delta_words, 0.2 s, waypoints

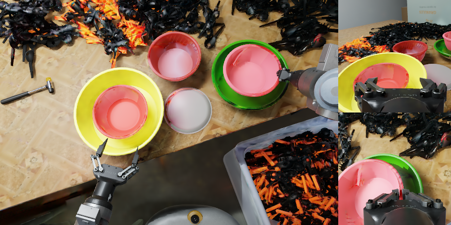R 296 744 318, -6 86 51, 97 18 -19, 7. L -188 709 96, 18 40 90, 96 12 -25, 91. Camera 865, -7 96 25, 100 7 0

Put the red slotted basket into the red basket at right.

R left 36 up 42 away 14 tipleft 1 close 7 L left 11 up 2 away 6 tipnear 5 cw 8 tipleft 11 close 18
